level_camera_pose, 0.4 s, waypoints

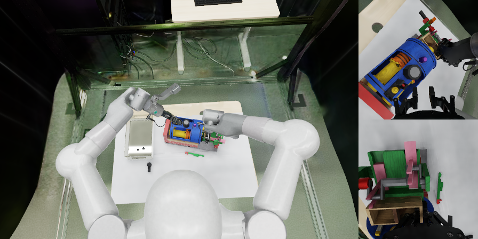R 128 1082 413, 0 100 1, -19 1 -98, 4. L -22 969 459, 63 78 -1, 55 -45 -70, 21. Camera 1229, -2 90 43, 100 2 0
R532771353500600501481501402004 L494742365563578499555455430021

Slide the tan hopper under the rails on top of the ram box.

R532771353500600501481501402019 L495742365563578499555455430020
